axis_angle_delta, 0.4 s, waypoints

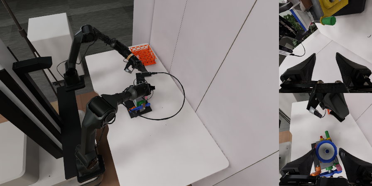R 370 -7 172, 15 64 -76, 97 -23 0, 71. L 456 103 178, 39 -86 -32, 41 48 -78, 60. Camera 134 -627 959, 22 58 -78, 93 -36 0

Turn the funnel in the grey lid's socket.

right position: 0.3 0.0 -0.1; rotation: 0.06 0.14 0.99 0.6; gripper: 7.2
left position: 0.0 0.0 0.0; rotation: 0.39 -0.28 -0.87 0.7; gripper: 6.1
